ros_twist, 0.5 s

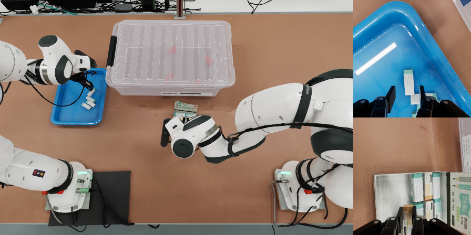R 226 -8 47, 48 -4 -88, 87 -14 48, 18. L 448 496 66, -1 -2 -100, -57 -82 2, 42. Camera -82 21 1040, 35 1 -94, 0 -100 -1

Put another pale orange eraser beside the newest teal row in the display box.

right_twist: {linear: {x: 0.000, y: -0.015, z: -0.004}, angular: {x: -0.04, y: 0.01, z: -0.07}}
right_gripper: {position: 0.000}
left_twist: {linear: {x: 0.000, y: 0.000, z: 0.000}, angular: {x: 0.00, y: 0.00, z: 0.00}}
left_gripper: {position: 0.042}
